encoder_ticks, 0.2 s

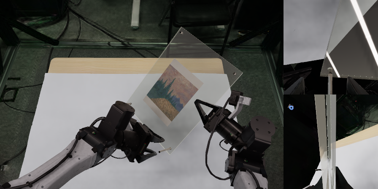R joints -17 63 26 29 -55 42, 327 -183 225, 78 63 -8, 37 -55 -75, 5. L joints -36 82 49 -19 37 -89, 228 -56 131, 5 -78 -62, 63 -45 63, 49. Camera -4 -15 849, 50 1 -86, 0 -100 -1
1859,2764,2342,2381,1422,2529,5,1642,2979,2609,1832,2471,1030,49

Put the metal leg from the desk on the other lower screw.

1858,2763,2342,2380,1428,2529,0,1566,2910,2602,1829,2349,911,49
